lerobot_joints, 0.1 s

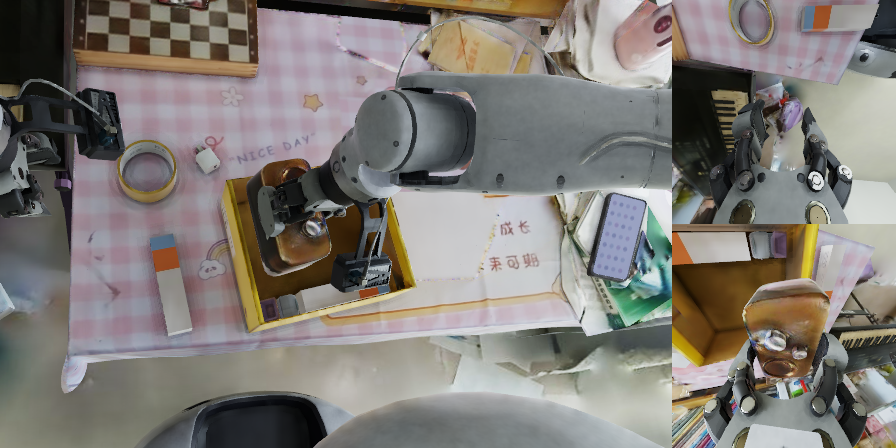R joints 26 -79 -37 -94 -104 -35 -27, 361 36 181, -5 28 -96, -16 94 29, 84. L joints -41 -30 57 -100 20 -43 -35, 389 332 201, 3 -17 -98, -98 -18 0, 48. Camera 155 192 870, 26 -29 -92, -9 -96 27
{"right_j1.pos": 25.5, "right_j2.pos": -79.1, "right_j3.pos": -37.5, "right_j4.pos": -94.0, "right_j5.pos": -104.5, "right_j6.pos": -35.4, "right_j7.pos": -26.5, "right_grip.pos": 69, "left_j1.pos": -40.9, "left_j2.pos": -30.5, "left_j3.pos": 57.3, "left_j4.pos": -99.8, "left_j5.pos": 20.5, "left_j6.pos": -42.6, "left_j7.pos": -34.7, "left_grip.pos": 40}

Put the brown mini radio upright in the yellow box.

{"right_j1.pos": 24.3, "right_j2.pos": -79.5, "right_j3.pos": -37.8, "right_j4.pos": -93.4, "right_j5.pos": -104.8, "right_j6.pos": -35.0, "right_j7.pos": -25.7, "right_grip.pos": 36, "left_j1.pos": -40.9, "left_j2.pos": -30.5, "left_j3.pos": 57.3, "left_j4.pos": -99.8, "left_j5.pos": 20.5, "left_j6.pos": -42.6, "left_j7.pos": -34.7, "left_grip.pos": 41}
